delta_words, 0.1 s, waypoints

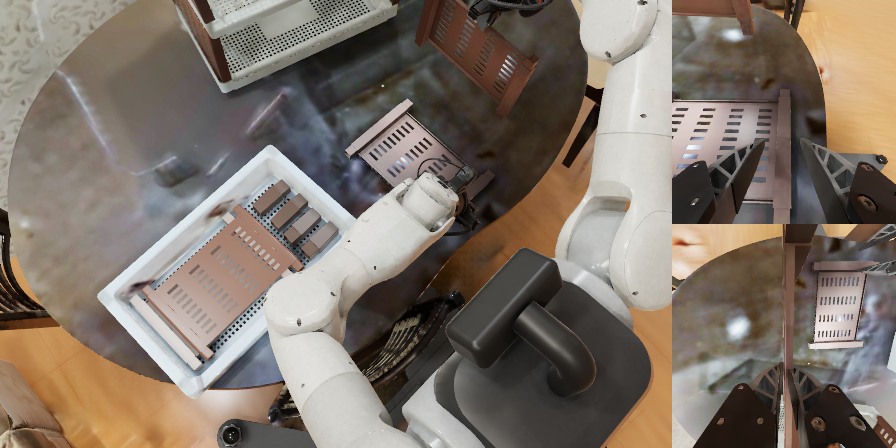R 287 957 804, -8 100 3, -75 -4 -66, 3. L 253 1146 515, 44 79 43, 69 1 -72, 43. Camera 1209, 0 93 37, 100 0 0

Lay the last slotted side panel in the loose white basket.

R right 0 tipaway 0 close 3 L right 1 down 15 tipright 1 open 1
